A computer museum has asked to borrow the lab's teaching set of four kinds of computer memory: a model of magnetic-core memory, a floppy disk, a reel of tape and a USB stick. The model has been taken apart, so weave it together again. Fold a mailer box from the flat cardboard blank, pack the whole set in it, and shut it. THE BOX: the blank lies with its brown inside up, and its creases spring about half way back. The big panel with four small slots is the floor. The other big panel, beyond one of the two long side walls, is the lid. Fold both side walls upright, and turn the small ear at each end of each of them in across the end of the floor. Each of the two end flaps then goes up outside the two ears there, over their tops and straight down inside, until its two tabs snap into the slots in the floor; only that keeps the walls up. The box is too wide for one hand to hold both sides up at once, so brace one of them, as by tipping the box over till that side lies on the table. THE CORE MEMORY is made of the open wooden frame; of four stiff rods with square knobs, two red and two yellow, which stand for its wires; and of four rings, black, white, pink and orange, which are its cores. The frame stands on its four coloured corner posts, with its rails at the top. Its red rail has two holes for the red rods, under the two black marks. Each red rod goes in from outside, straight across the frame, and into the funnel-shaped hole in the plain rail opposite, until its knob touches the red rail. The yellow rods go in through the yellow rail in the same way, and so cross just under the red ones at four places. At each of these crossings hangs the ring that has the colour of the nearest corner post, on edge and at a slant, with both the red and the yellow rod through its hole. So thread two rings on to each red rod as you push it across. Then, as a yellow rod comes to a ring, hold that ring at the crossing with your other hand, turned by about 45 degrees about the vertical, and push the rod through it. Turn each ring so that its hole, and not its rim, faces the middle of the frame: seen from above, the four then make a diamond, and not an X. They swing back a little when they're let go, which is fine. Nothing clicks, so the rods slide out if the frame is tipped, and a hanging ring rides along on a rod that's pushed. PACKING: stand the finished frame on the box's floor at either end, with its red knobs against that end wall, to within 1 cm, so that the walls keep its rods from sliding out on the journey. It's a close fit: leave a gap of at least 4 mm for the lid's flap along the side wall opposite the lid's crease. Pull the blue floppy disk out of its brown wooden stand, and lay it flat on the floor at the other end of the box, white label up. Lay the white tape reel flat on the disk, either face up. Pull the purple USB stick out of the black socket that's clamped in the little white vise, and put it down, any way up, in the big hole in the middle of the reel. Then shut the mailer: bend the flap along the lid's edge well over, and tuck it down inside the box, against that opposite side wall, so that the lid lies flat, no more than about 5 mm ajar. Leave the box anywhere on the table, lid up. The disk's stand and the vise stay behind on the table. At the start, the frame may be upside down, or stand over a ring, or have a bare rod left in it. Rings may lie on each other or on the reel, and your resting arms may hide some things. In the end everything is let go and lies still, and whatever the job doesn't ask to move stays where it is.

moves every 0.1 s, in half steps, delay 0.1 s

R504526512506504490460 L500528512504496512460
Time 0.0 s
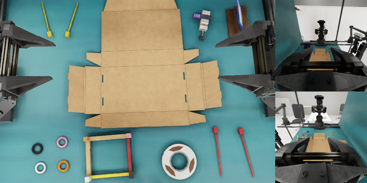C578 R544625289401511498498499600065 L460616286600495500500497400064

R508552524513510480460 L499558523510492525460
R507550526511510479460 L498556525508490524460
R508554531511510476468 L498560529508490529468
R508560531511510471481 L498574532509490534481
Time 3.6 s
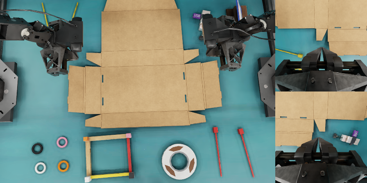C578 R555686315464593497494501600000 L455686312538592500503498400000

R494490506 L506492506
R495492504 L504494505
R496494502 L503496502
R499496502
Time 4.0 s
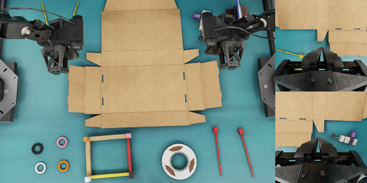C578 R555685316463593498494500600000 L456685313539592500503499400000

hold
hold
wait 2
R495518504 L507514504
R489534510499502497500 L516530508
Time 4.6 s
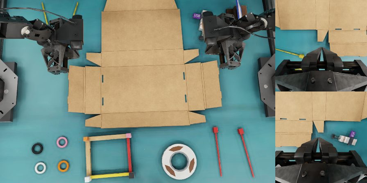C578 R554685316462592498494500600000 L456685313539592500503499400000

R482536510 L522536507500500500500
R477530507 L527530505
R472512499 L528512501
R471500493 L528500497
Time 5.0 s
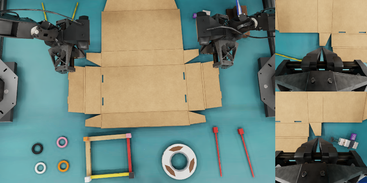C578 R551689318463593499497500600000 L460689315540592501504499400000

R473486490 L524486492
R471474489 L525474490
R466468486501494503500 L534466488
R465468487501494503500 L533468490
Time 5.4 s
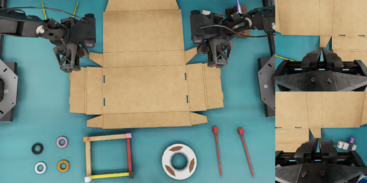C578 R547687318464593498497501600000 L464687315539592501505499400000

R466474490 L536474492
R461478490 L538478493
R474486493 L525488494
R486494491 L511496493
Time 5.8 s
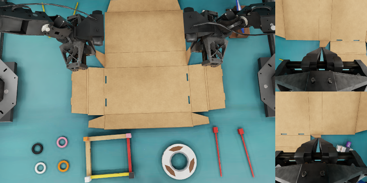C578 R542683317462593498496500600000 L470682315540592501504499400000

R511488493 L485488493
R530476490 L467476489
R536444478 L462444474
R540424464 L461424461
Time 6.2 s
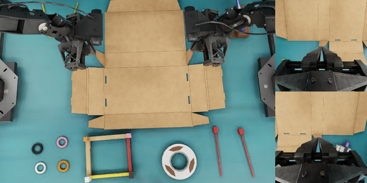C578 R543678316462592498495500600000 L469678314541591501503500400000

R534436443 L468440439
R528460423 L476462423
R522478412499494497500 L479480413500506504500
R524492411499494497500 L480492412500506504500
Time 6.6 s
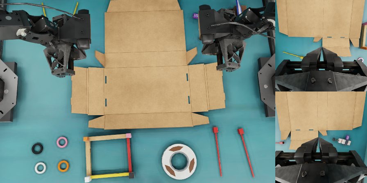C578 R547667308461592499497500600000 L465667305541591501505499400000

R524502411 L479502413500502504500
R522506412 L479508413
R519510441502494497500 L483510442501504506500
R520514442502494497500 L482514443501504506500
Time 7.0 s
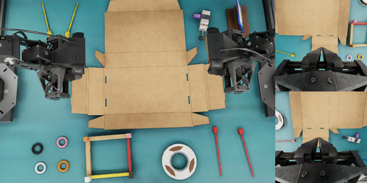C578 R550665293461592498496501600000 L463665290541591500504498400000

R523518434 L480520438
R522520417 L479520418
R519516441502494497500 L484518440502506504500
R516530449502494497500 L484532450503506502500
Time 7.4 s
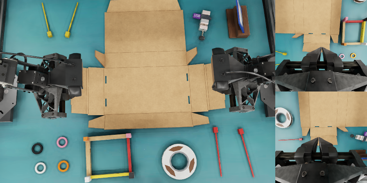C578 R553666282462592498497501600000 L462666278540591499504498400000

R516544449 L484546450
R521554437502494497500 L483554442
R517542454504492498500 L484542454504506505500
R513544473504494498500 L486544474504504505500
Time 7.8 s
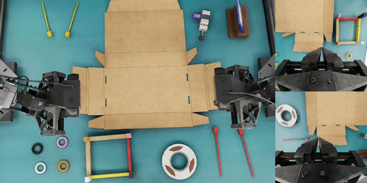C578 R554671273461592497497502600000 L460670269541591499504497400000

R511548483504496498500 L488548485
R512550484503496495500 L489550488
R514544485503496495500 L486544489
R512536489502496497500 L486538491
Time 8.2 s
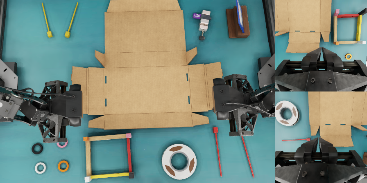C578 R555677270461592498497501600000 L460676266541591500504498400000

R513532491504496498500 L485532493
R513532494505496496500 L487530494
R513530494503496495500 L487530494
R511528493502496497500 L486530496
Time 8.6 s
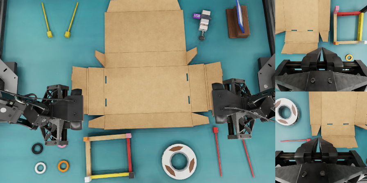C578 R555680268461592498497501600000 L460679265541591500504498400000

R513528494 L486528496
R514522497502496497500 L485524498
R513518499503494495500 L486518500
R512514500503496495500 L486514500
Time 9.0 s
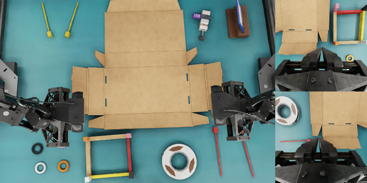C578 R555682267461592498497501600000 L460682263541591500504498400000

R512514500 L487512501
R512512500 L487512501
R512512500 L485514502
R511510502 L489510502
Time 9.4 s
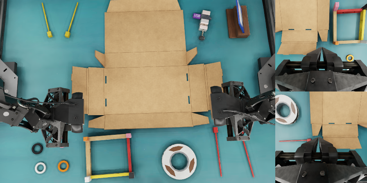C578 R556683267462592498496501600000 L460683263540591500503499400000

R507506500 L494506501
R503504499 L497504501
hold
hold
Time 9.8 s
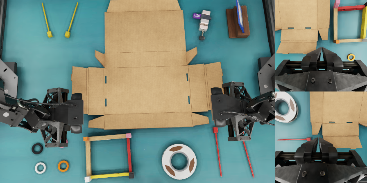C578 R557684267463593498495500600000 L459684264539592500503499400000

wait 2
R501516491499486502500 L510514492
R501532479501472503500 L521528485
R492532479501472503500 L531532482
R486528481500478500500 L541524481
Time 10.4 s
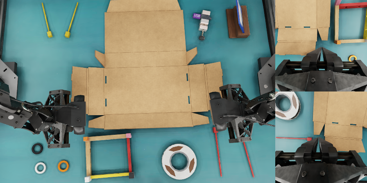C578 R557687265462593495486500599000 L459688263538593501503500400000

R478512493500488500500 L545506486
R469494500 L545492493
R463474505 L539474499
R465462506 L535464508
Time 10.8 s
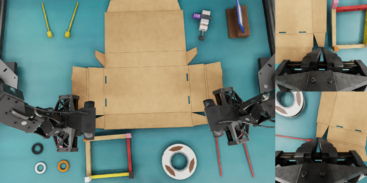C578 R555690264464593492476499597000 L464690261538593501501500400000

R462458507498504503500 L537458512
R455454504497506505500 L546452513496496495500
R449456506497506505500 L552454512496494495500
R447460505497504505500 L552458507496496495500
